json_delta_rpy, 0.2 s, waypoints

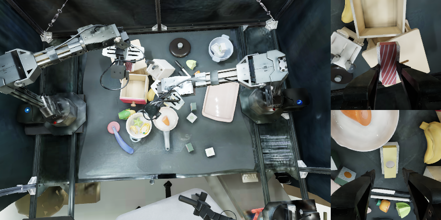R 27 -31 80, 6 -5 -100, 72 70 1, 40. L 167 129 196, 5 -1 -100, 16 99 0, 24. Camera -235 -3 981, 23 -1 -97, -6 -100 -1

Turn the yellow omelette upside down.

{"right": {"position": {"x": 0.0, "y": 0.0, "z": -0.1}, "rotation": {"roll": -0.1, "pitch": 0.0, "yaw": -0.1}, "grip": 0.66}, "left": {"position": {"x": -60.8, "y": 2.8, "z": -21.7}, "rotation": {"roll": 0.6, "pitch": -1.0, "yaw": 0.0}, "grip": 0.00}}
